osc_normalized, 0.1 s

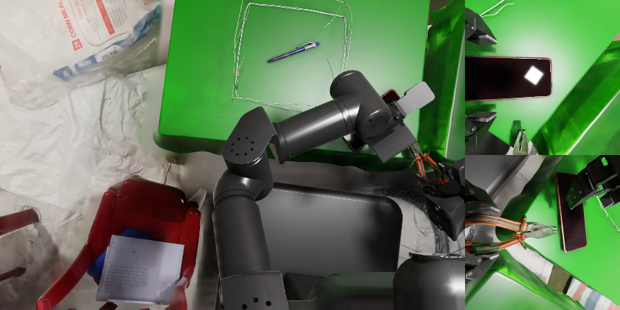R 242 -251 48, 50 22 -84, 44 -90 3, 53. L 381 -109 53, 19 -28 -94, -82 -58 0, 91. Camera 228 262 1165, 6 0 -100, 0 -100 0

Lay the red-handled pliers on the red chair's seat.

[0.006, 0.025, 0.007, 0.009, -0.001, 0.026, 0.75, 0.003, 0.018, 0.034, 0.001, -0.009, -0.018, -0.14]
